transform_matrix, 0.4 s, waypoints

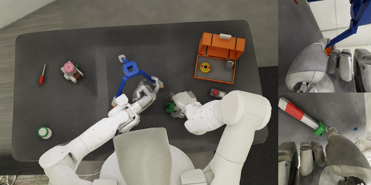R 361 -159 67, -2 16 -99, -99 11 4, 55, tips -54 -65 199, -51 -129 198, -23 -77 97, -4 -81 91, 15 -88 82. L 483 -59 155, 99 -16 2, -15 -88 45, 15, tips -41 85 194, -40 108 193, -21 75 100, -1 76 94, 18 83 84. Camera 75 26 1538, 24 -2 -97, -10 -100 0
right matrix: -0.118 -0.993 -0.022 0.361 -0.981 0.113 0.156 -0.159 -0.152 0.040 -0.988 0.067; gripper: 0.055; thumb: -0.054 -0.065 0.199; index: -0.051 -0.129 0.198; middle: -0.023 -0.077 0.097; ring: -0.004 -0.081 0.091; little: 0.015 -0.088 0.082
left matrix: 0.056 -0.154 0.987 0.483 0.442 -0.882 -0.163 -0.059 0.895 0.445 0.019 0.155; gripper: 0.015; thumb: -0.041 0.085 0.194; index: -0.040 0.108 0.193; middle: -0.021 0.075 0.100; ring: -0.001 0.076 0.094; little: 0.018 0.083 0.084

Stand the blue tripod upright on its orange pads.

right matrix: -0.119 -0.993 -0.022 0.361 -0.981 0.114 0.156 -0.160 -0.153 0.040 -0.987 0.067; gripper: 0.057; index: -0.050 -0.128 0.198
left matrix: 0.054 -0.158 0.986 0.483 0.443 -0.881 -0.165 -0.059 0.895 0.446 0.022 0.149; gripper: 0.000
